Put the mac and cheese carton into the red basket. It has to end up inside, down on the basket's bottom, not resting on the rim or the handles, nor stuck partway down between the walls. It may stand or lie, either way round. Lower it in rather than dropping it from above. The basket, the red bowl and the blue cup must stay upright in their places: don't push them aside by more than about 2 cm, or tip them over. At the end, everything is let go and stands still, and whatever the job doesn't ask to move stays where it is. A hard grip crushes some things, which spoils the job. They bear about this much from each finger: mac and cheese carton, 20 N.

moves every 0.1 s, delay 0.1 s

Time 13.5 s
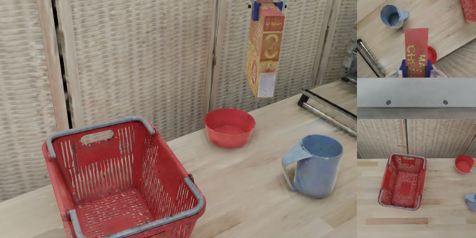C531 R536561442500598481600500503028e585469349

R407500442500490500500e483501493
R401501425500489500500e482501491
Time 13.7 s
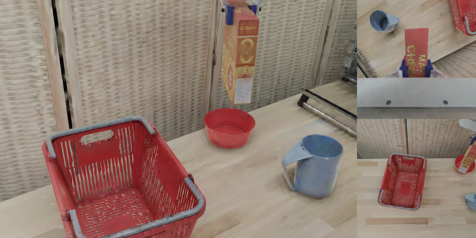C531 R519561433502598481599500510028e582469348

R405501412500488500500e482501489
R417500403500488500500e484501487
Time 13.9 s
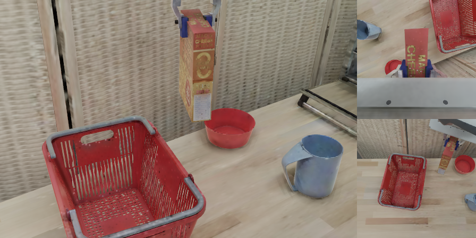C531 R499561416503598482598500520028e579469346

R434500407500490500500e487501488
R455501424500493500500e491501490
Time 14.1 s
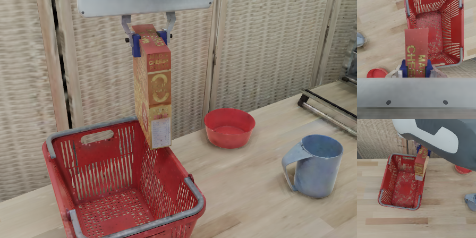C531 R482561395505598482596500529028e576469343

R476501455499496500500e494501495
R492501486e497501499
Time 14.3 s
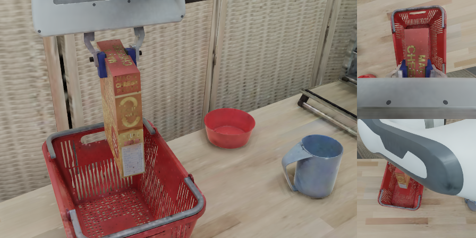C531 R474561380506598482594500533028e574469341

R499500502
hold
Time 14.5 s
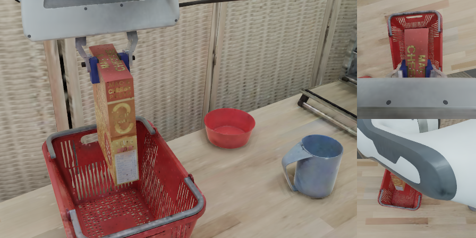C531 R473561378506598482594500534028e574469340

hold
hold
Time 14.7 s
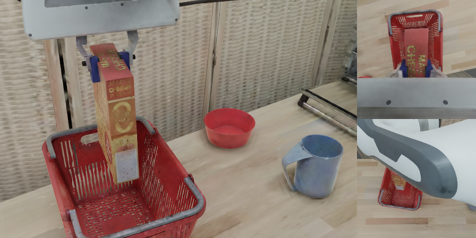C531 R473561378506598482594500534028e574470341

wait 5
R500515500
R500530500
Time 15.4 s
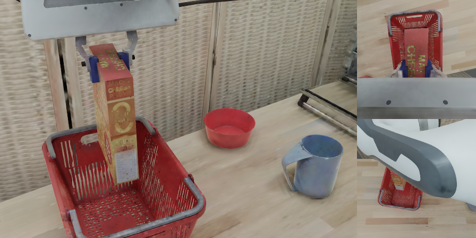C531 R473561378506598481594500534028e573470341

R500537500
R500534500
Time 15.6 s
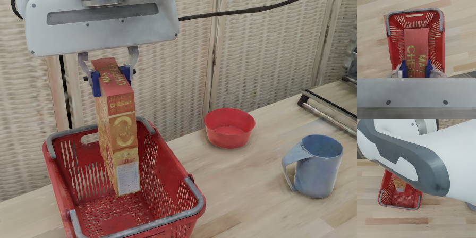C531 R473568378507598481594500533028e571470342

R500531500
R500532500
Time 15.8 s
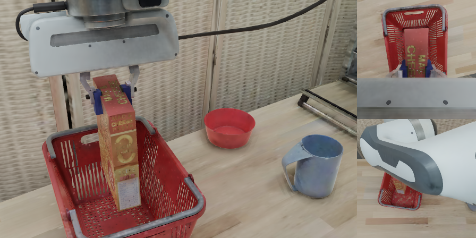C531 R473575378507598481594500533028e569471344

R499534501
R500531501
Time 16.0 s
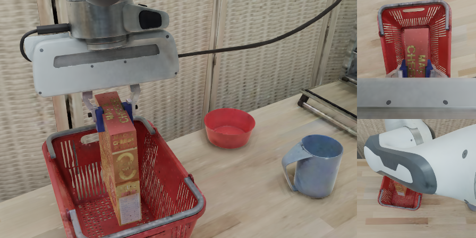C531 R473582378507598481594500533028e567472345

R500529501
R500519501
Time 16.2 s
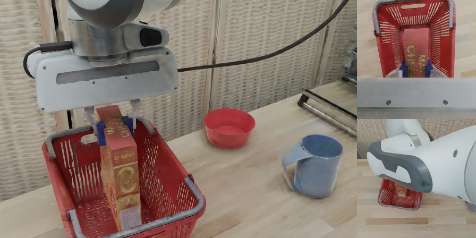C531 R473588378507598481594500533028e564473347

R500514501
R500513500
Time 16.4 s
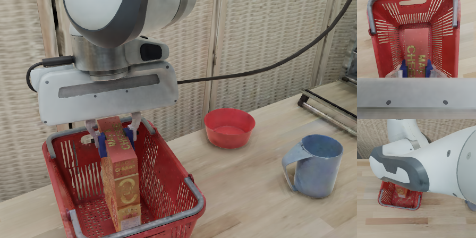C531 R473592378506598481594500533028e562474348

R500516500
R500514501
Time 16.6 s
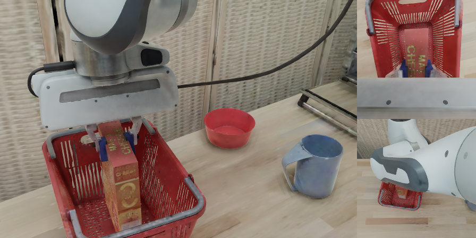C531 R473595378507598481594500533028e561475349

R500509501
R501507501
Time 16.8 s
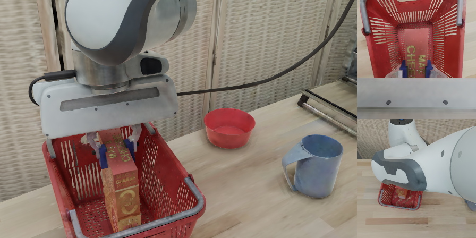C531 R473597378506598481594500533028e560476350

R500508501
R500508501
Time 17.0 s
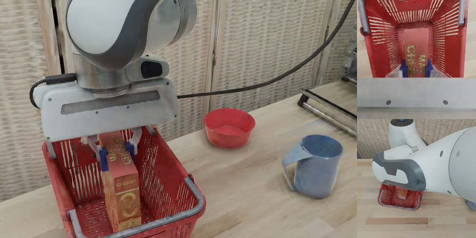C531 R473599378506598481594500533028e559476350

R500508501
R501506501
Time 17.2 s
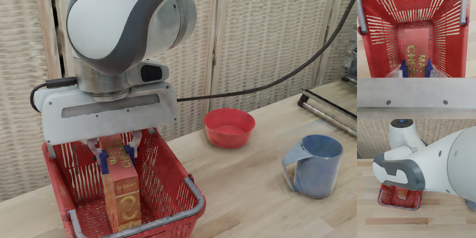C531 R473600378506598481594500533028e559477351

R501503501
hold
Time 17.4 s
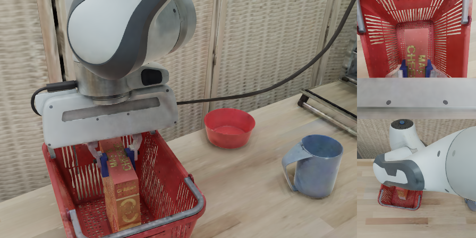C531 R473601378506598481594500533028e558477351

hold
hold
R501501500501500500540
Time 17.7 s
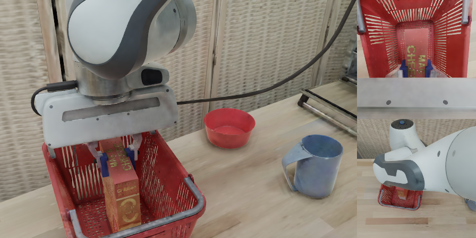C531 R473601378506598481594500533028e558477351

R500501500501500500540
R500500500500500500538
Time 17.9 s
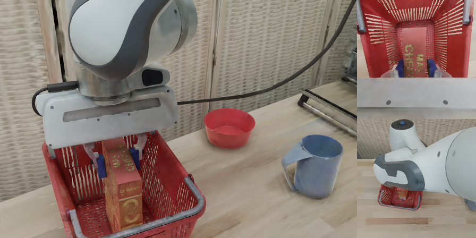C531 R473601378506598482594500534051e558477351

R499499500500500500518
R500499500500500500506
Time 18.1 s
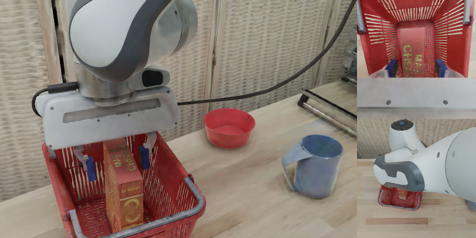C531 R473602378506598482594500534075e558477351

hold
hold
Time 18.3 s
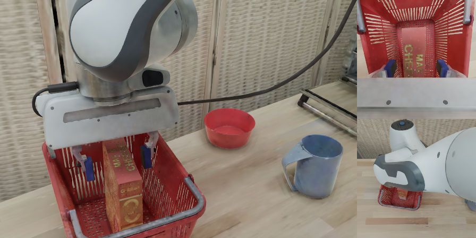C531 R473602378506598482594500534078e558477351

hold
R500483499
R500467500
R500448499
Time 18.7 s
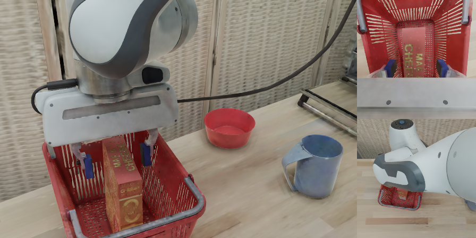C531 R473598379506598482594500534078e560476350

R500443499
R500466499
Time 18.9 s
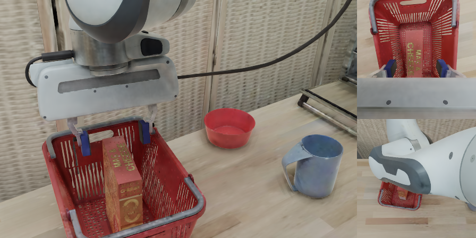C531 R473587378506598483594500534078e565473347

R501490500
R500508500
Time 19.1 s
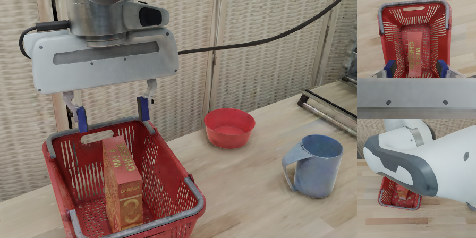C531 R473580378506598482594500534078e568472345

R499504500
R499498500
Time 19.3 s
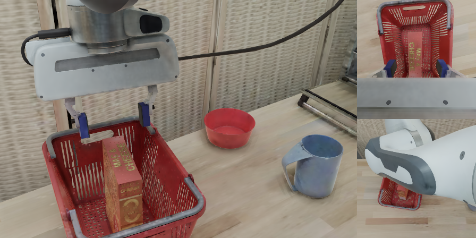C531 R473582378506598482594500534078e567472345

hold
hold
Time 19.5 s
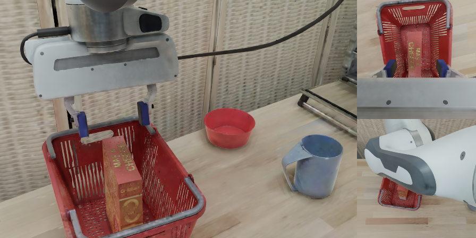C531 R473581378506598482594500534078e567472345

hold
hold
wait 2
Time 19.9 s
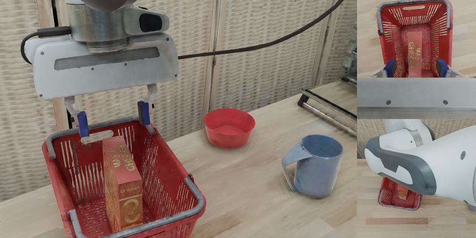C531 R473581378506598482594500534078e567472345

hold
hold
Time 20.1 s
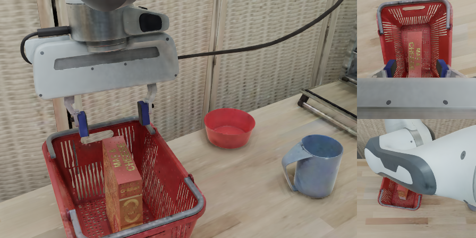C531 R473581378506598482594500534078e567472345

hold
hold
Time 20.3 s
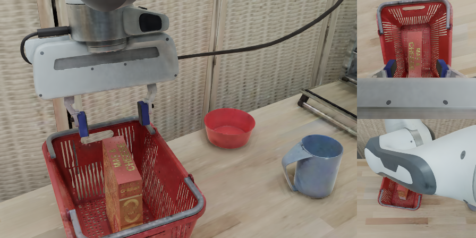C531 R473581378506598482594500534078e567472345

hold
hold
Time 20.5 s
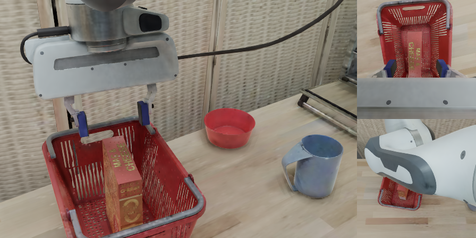C531 R473581378506598482594500534078e567472345

hold
hold
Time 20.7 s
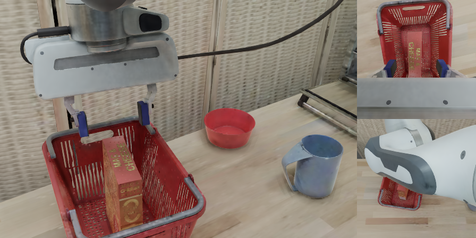C531 R473581378506598482594500534078e567472345

done
